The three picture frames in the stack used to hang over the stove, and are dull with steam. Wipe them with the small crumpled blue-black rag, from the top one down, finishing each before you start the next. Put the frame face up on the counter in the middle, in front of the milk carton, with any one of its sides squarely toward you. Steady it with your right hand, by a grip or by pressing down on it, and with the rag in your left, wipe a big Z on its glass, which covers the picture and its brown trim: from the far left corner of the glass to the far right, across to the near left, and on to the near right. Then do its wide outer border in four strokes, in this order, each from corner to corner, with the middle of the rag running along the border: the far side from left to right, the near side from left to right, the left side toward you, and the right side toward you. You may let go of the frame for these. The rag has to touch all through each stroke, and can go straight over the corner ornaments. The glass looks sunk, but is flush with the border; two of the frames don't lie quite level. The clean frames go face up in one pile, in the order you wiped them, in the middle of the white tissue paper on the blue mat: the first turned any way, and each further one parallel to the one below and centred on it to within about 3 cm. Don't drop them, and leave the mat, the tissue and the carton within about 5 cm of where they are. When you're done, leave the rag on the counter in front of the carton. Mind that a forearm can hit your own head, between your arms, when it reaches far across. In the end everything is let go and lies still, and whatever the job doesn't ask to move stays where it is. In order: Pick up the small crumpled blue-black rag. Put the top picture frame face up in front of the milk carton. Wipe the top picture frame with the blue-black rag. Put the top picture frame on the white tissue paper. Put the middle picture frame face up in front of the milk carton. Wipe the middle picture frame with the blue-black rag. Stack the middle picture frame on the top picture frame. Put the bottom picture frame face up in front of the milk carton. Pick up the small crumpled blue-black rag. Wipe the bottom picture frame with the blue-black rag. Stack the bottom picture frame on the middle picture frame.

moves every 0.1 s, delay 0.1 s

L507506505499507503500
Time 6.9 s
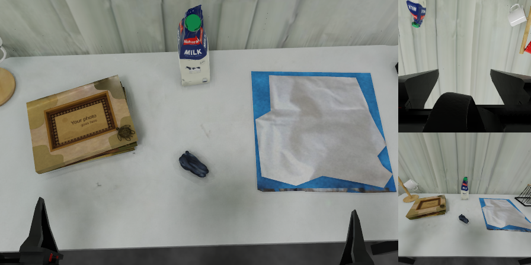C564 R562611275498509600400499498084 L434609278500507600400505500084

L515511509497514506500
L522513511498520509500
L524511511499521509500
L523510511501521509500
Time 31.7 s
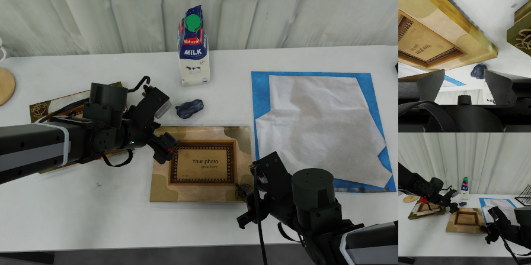C564 R523664300451565558416483448030 L481661330554576536431515571064

R501494497511499499494 L506504514503512504500
R500493499510499499488 L505504511502511503500
R501494498510499499489 L507504514502511503500
R501496495509499499494 L507503516503512503500
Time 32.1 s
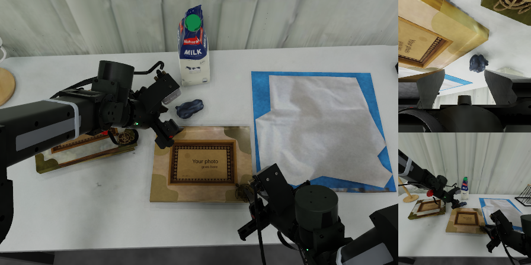C564 R523664298449558564418491444014 L484660338556577532443508582064

R501494499507500500500 L504504507501508502500
R501494500506500500489 L503504505500507502500
R501495499505500499489 L504504507501506502500
R501497498505500499500 L504504507501506502500
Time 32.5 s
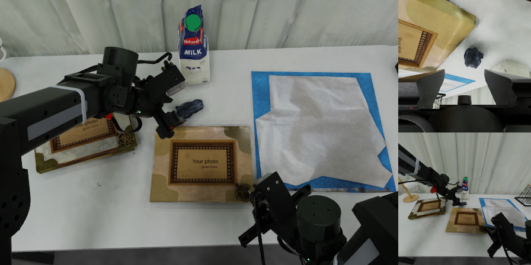C564 R523663296448553567419495441001 L485660343557577528451504587064

R501496499505500499500 L503505505500506501500
R502496499504500500500 L503504504500506501500
R502496499504500500500 L503504504500505501500
R502497498504500500500 L503504504500505501500
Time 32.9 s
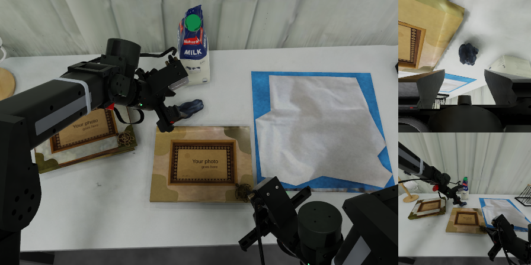C564 R523663295447550569420498440000 L486660347558577526457502590064

R501497498503501500500 L503505503500504501500
R501496500 L502505499500503501500
R502497500 L501505498
R503498501 L501505498
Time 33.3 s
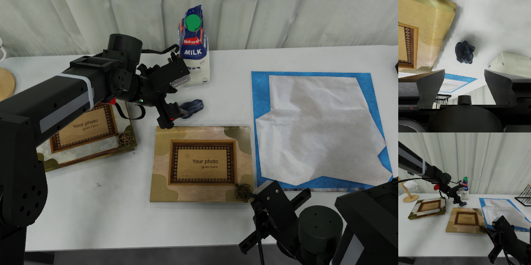C564 R522663295447548570420499439000 L487660348558577525459501591064

R503497501 L501505498
R502498501 L501504498
R501498500 L501504498
L501504498
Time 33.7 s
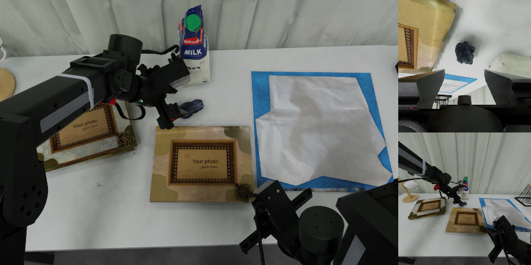C564 R523662295448548570420500440000 L487660348558578525460501592064

L501502499
hold
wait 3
L505510501
L509519502
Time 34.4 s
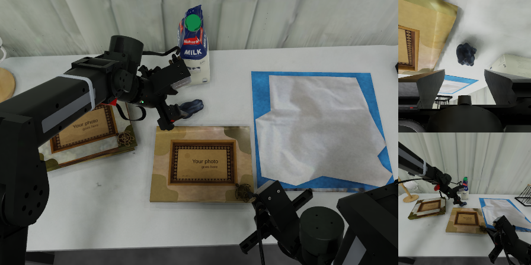C564 R523662295448548571420500441000 L487661348558578524460501592064

L511522502
L509517504
L508513507
L507513507
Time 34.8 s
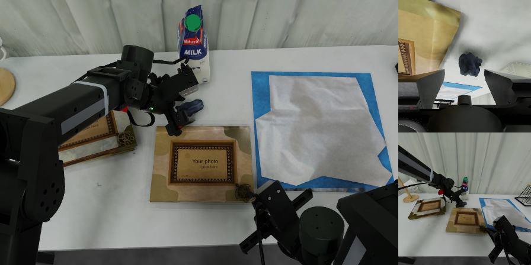C564 R523662295448548571420500441000 L492669348559578523462501592064

L504508504500498500460
L500503503500498501460
L498499504501498501460
L497500503501499501469
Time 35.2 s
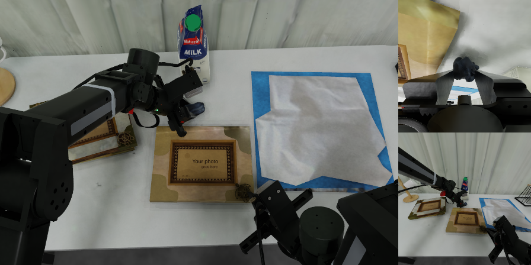C564 R523662295448548571420500441000 L493671348559577523461502592029

L497501502500499501474
L497501502500499501475
L497501502500499501475
R499501502 L498487501
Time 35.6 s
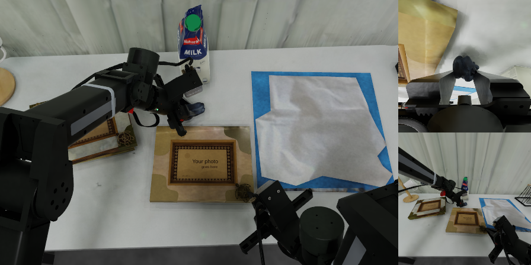C564 R523662295448548571420500441000 L493671349559578524461501592026

R497501503500499500500 L498474501
R497504502 L495469492500502500490
R498508500 L493471484500505499490
R499509499 L488485473498508499490
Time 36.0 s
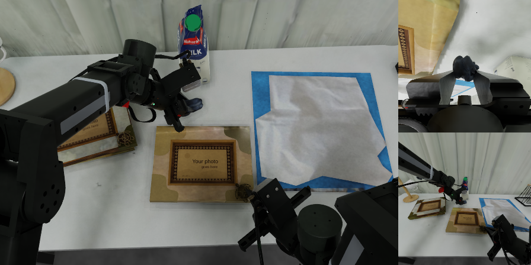C564 R522663296447548570420500440000 L491663346558578523462501592026

R500507500 L487494467497510499490
R500507500 L487496466498511498490
R500507500 L489495469499511498490
R500505499 L494493480500508498490
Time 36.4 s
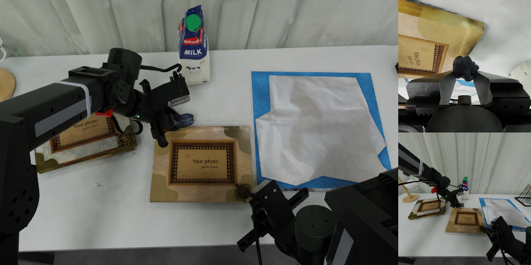C564 R522665296447548570420500440000 L486663335559579514471506595026

R501507497499500499500 L496498484500507498490
R502510496498500499500 L496502484500506498490
R502512496497500498500 L495504484499506498490
R501508498 L499500491500504498490
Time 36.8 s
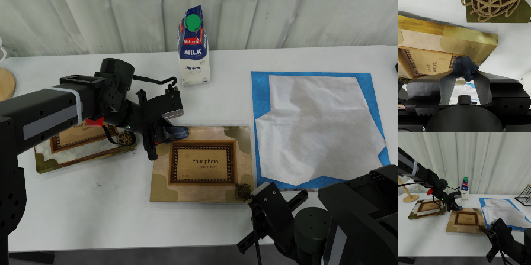C564 R522667296447548570420500440000 L483665328560579507478507597026

R502510495496500498500 L501500496500502498490
R503512493495500498500 L502502497
R503514492495500498500 L502504498
R504514492494500498500 L502505498
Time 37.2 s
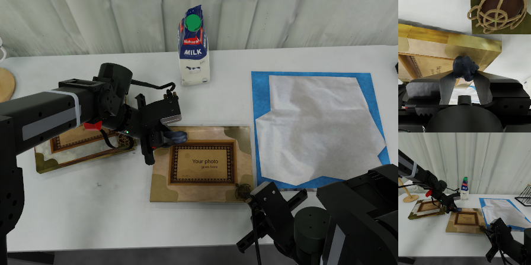C564 R522667296447547570420500440000 L482666327561579507479507598026

R503514492494500498500 L500506497500501500490
R503514492494500497500 L498508496499501502490
R503513492494500497500 L497510495498501504490
R503513492494500497500 L497510495498501504490
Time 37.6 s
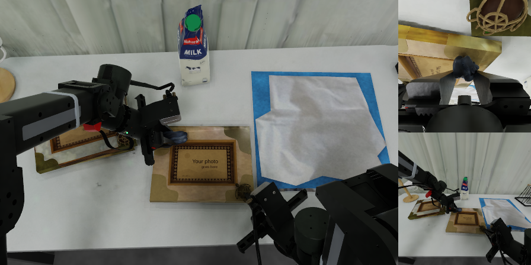C564 R522667296447547570420500440000 L482666327562578507479507598026

R504514492494500497500 L497510495498500503490
R503513493494500498500 L497509495499500503490
R503513493494500498500 L497509495499500503490
R503513492494500498500 L497510495499500504490
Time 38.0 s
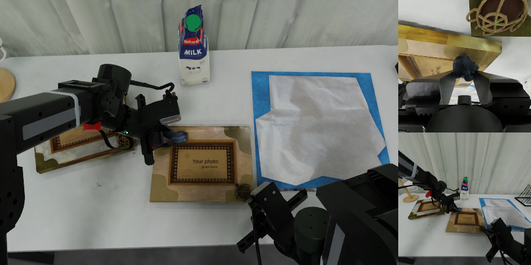C564 R522667296447547570420500440000 L482666327562578507479507598026

R503513492495500497500 L497510495498500504490
R503513493495500497500 L497510495498500504490
R503513493494501497500 L497509495498500504490
R503513492494501498500 L497510495498500504490
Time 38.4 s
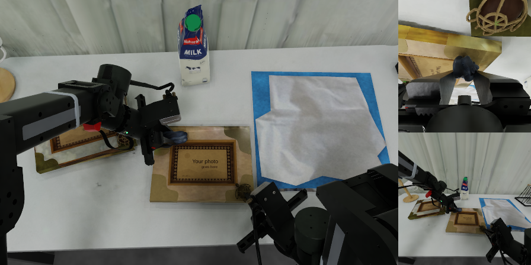C564 R522667296447547570420500440000 L482666327562578507479507598026

R504513492494500498500 L512509492498501503490
R503513493495500498500 L527509491497502502490
R503513492494500498500 L537509488497502501490
R503513493494501497500 L541509486497502500490
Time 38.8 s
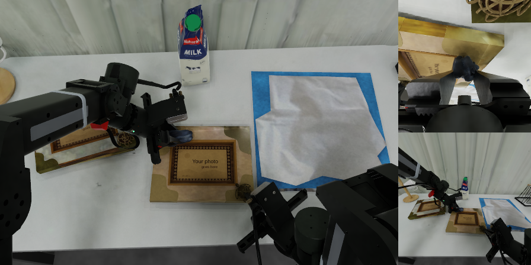C564 R522667296447547570420500440000 L487666328561579508480506598026

R500500500500500500500 L500500500500500500490
L500500500500500500490
L488501501
L495501500
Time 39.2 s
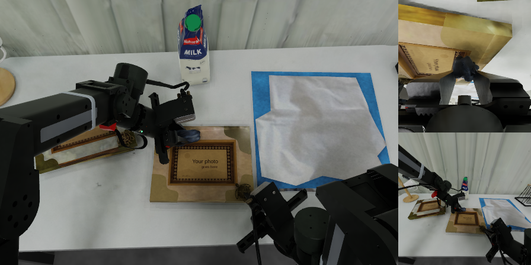C564 R522667296447547570420500440000 L489666329563578508480506598026

L500501497
L500501498
R500497499 L498492497
R500492499 L496483497
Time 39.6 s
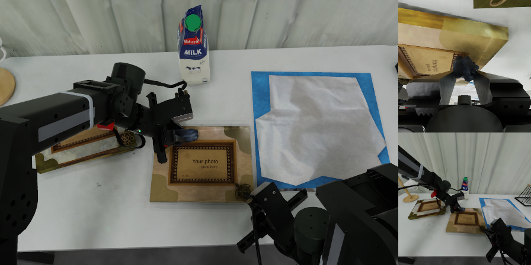C564 R522667296447548570420500440000 L488666329562578508479506598026

R500488500 L488483496499501501490
R499484503 L481486497
R499488503 L485493498
R499500502 L494501498
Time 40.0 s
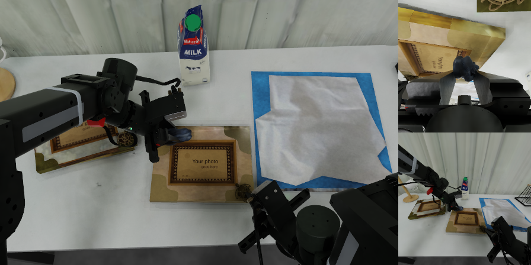C564 R522664295447549569420499440000 L484662327561579507479508597026

R499509502 L502506498
R498506503 L503505499
R499502503502500500500 L501507499500502499490
R500505499 L501507499
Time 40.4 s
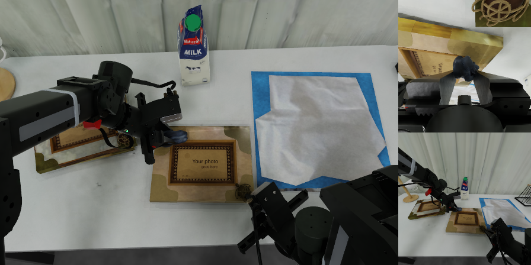C564 R522667295447548570420499440000 L483664327560580506479508598026

R501508498498500499500 L501507498
R501509497497500499500 L500505499500501500490
R502510495496500498500 L499505499
R503512493495500498500 L498507498499500502490
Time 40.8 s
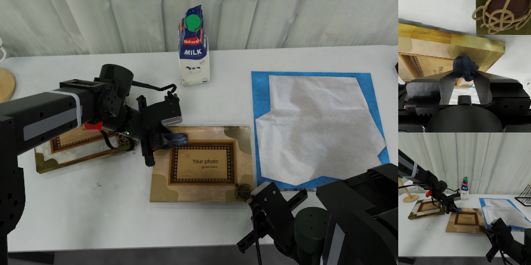C564 R522667296447547570420500440000 L483666326560580505480509598026

R503514492494501497500 L496510497499500503490
R503514492493501497500 L496510497499500503490
R503514492493501497500 L496509497499500503490
R503514492493500497500 L497509497
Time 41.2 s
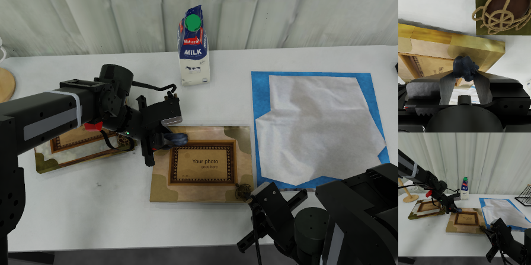C564 R522667296447547570420500440000 L483666326561579505480509598026

R503514492494500497500 L497509497
R503514492494500497500 L497509497
R503514492494500498500 L497509497
R503514492494500498500 L497509497
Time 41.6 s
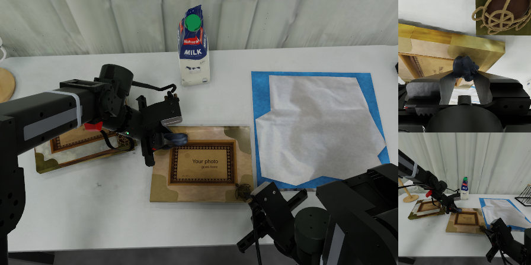C564 R522667296447547570420500440000 L483666326561579505480509598026

R503514492494501497500 L497509497
R503514492493501497500 L496509497
R503514492493501497500 L496509497
R503514492493500497500 L497509497
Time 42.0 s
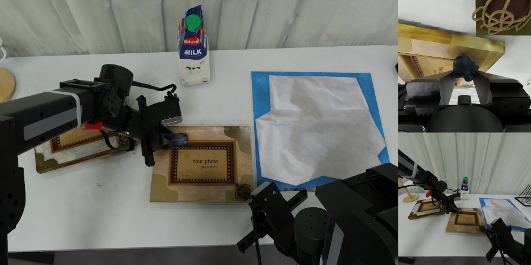C564 R522667296447547570420500440000 L483666326561579505480509598026

R503514492494500497500 L497509497
R503514492494500497500 L497509497
R503514492494501498500 L496509497
R503514492494501498500 L511509494499500502490
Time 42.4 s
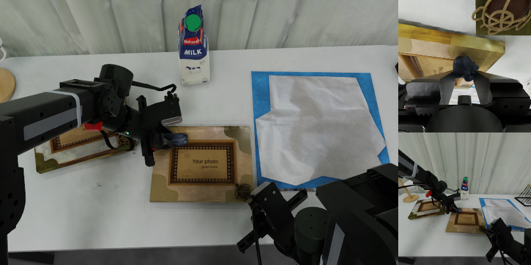C564 R522667296447547570420500440000 L483666326561579505480509598026

R503514492493500497500 L526510492498501501490
R503514492493500497500 L537510490
R503514492493500497500 L542511488497502500490
R503514492494501497500 L540511488496501501490
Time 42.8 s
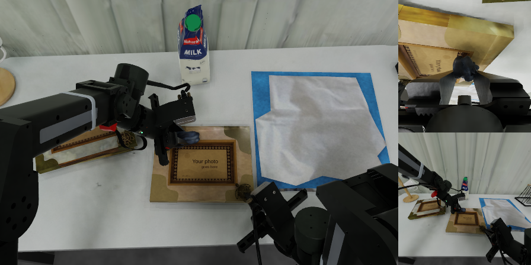C564 R522667296447547570420500440000 L491666327561579507481506598026

R503514492494501497500 L528511488496501502490
R503514492494501497500 L529511488496501502490
R504514492493500498500 L533511488496500502490
R503514492493500498500 L528511488496500502490
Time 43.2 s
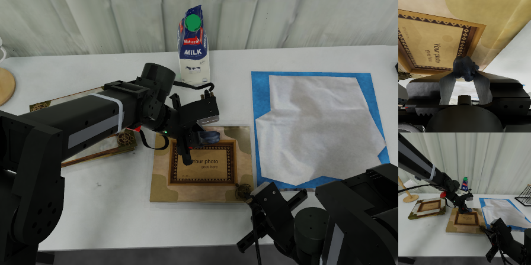C564 R522667296447547570420500440000 L504666327561579507480506598026

R503514492494500497500 L530511487496501502490
R503514492494501497500 L533512488496501502490
R503514492494501497500 L527512488497501502490
R503514492494501497500 L520512487497501502490
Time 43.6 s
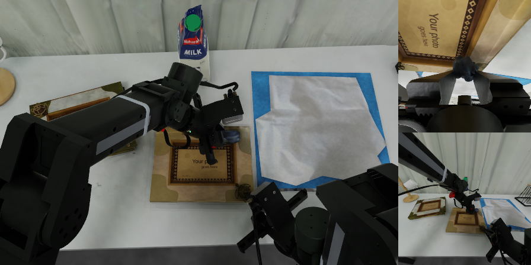C564 R522667296447547570420500440000 L516666327561579507481506598026

R504514492494501497500 L514512489496500502490
R503514492494500497500 L500512488496500504490
R503514492494500497500 L486512487496499505490
R503514492493500498500 L472511479496499505490
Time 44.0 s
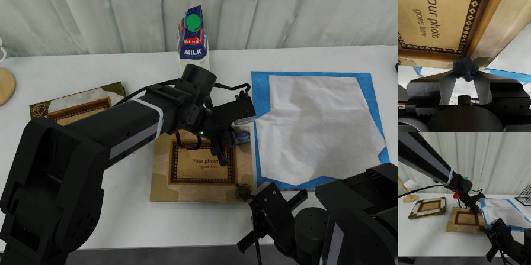C564 R522667296447547571420500440000 L519666327562578508480505598026

R503514492493500498500 L462511473495499505490
R503514492493500497500 L462511474496499505490
R503514492493501497500 L462511475497500505490
R504514491494501497500 L461511474497500505490
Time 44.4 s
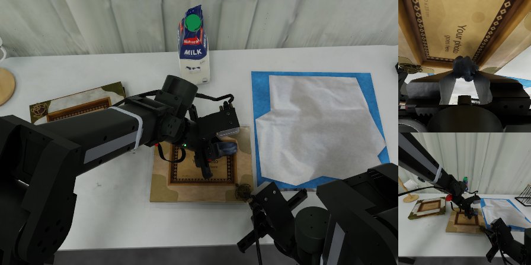C564 R522667296446547570420499439000 L508665318562578507480507598026

R504514492494501497500 L462511474497500506490
R503514492494501497500 L461510474497499506490
R503514492494501497500 L459510473497499506490
R504514492494501497500 L461510474496499506490
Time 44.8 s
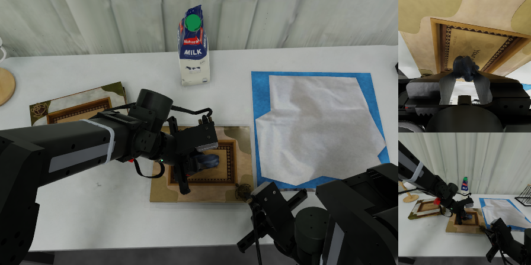C564 R522667296447547570420500440000 L497665310562578507480507598026

R504514492493501497500 L461510474496500506490
R504514492493501497500 L460509472497500506490
R504514492493501497500 L461509473497499506490
R504514492494500497500 L468510478497499506490
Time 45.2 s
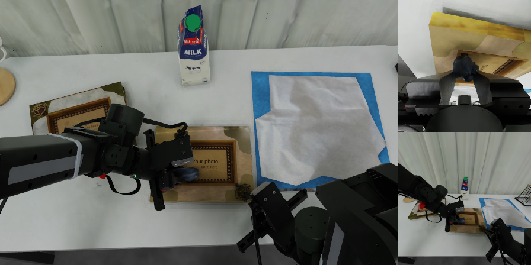C564 R522667296447547570420500440000 L487664304562578507480507598026

R504514492494500497500 L475510482497500506490
R503514492494501497500 L492510487497501504490
R504514492494501497500 L507510491497502502490
R504514492493501497500 L522509492497501502490
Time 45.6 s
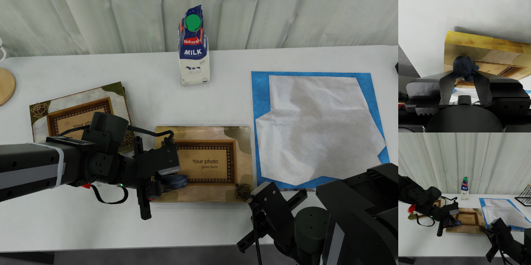C564 R522667296447547570420500440000 L483664301562578506480508598026

R504514492493501497500 L535509490498501502490
R504514492493501497500 L537510488497501503490
R504514491494501497500 L535510488496500503490
R504514492494501497500 L535510488496500503490
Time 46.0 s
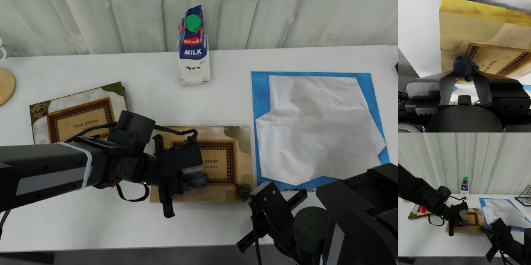C564 R522667296447547570420500440000 L497664302562578508481506598026

R503514492494501497500 L534510487496500503490
R504514492494501497500 L534510487496500503490
R504514492494500497500 L535510487496500503490
R504514492493500498500 L534510487496501503490
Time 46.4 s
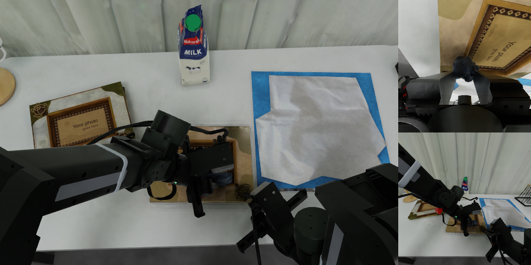C564 R522667296447547571420500440000 L509664302562578508481505598026

R503514492493501498500 L525510487496501503490
R503514492493501497500 L517511488496500503490
R503513492494500497500 L506500493497500502490
R502512492494500498500 L499488498499500501490
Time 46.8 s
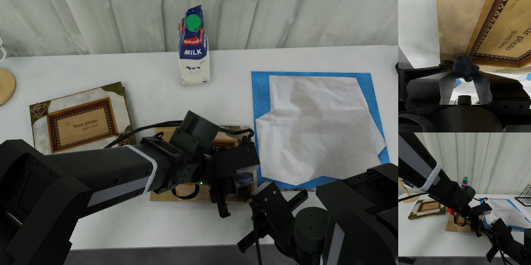C564 R523668296448549570419500441000 L519664301561579507481506598026

R501511492495499498500 L484488508
R501511492495499498500 L476488521
R501511493495500498500 L473490525
R501511493495500498500 L474493522
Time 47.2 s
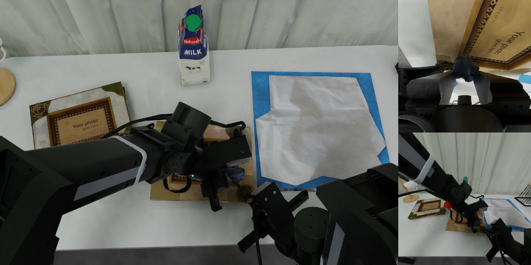C564 R523668296448548570420500441000 L510662307559580507478507597026

R500511492495499499500 L475496520500503498490
R501511492495499498500 L476498520500502498490
R501511492495499498500 L475499520
R501511492494500498500 L474499521
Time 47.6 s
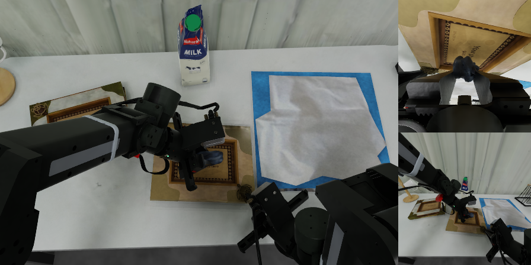C564 R523668296448548571420500441000 L501661314559580507478507597026

R501511492494500498500 L476498519500503498490
R501511492494500498500 L475499519500503498490
R502512492494499498500 L475499519500502498490
R502513492494500498500 L476499518
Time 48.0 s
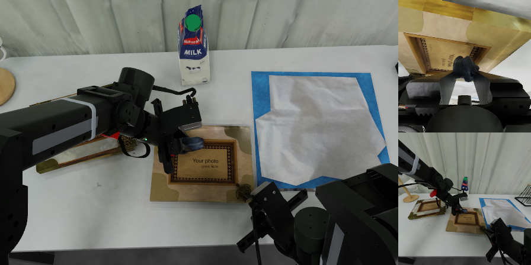C564 R522667296447548570420500440000 L491662323560580507479507598026

R503513492494500498500 L476501519
R503513492494500498500 L476504519499503498490
R503513492494500497500 L476505518499502498490
R503513492494501497500 L486509507
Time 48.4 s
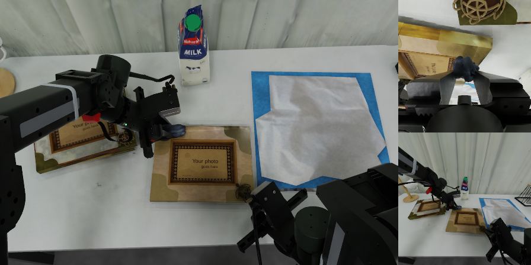C564 R522667296447547570420500440000 L480663331560580508479506598026

R503514491494501497500 L496512499499502499490
R503513492494501497500 L501512494498502500490
R504514492494501497500 L499511493497501502490
R504514492493501497500 L514510492497501501490
